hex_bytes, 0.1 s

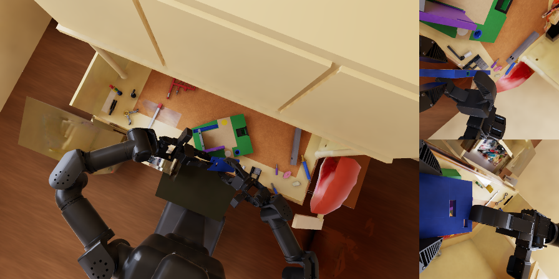R 55 986 -2, -74 28 61, 25 -73 64, 86. L 4 962 8, 86 44 -27, 9 -64 -76, 30. Camera 1126, 0 99 12, 100 0 0

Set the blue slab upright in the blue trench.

8008008008008008008557FF7F681481E80F80BAE3
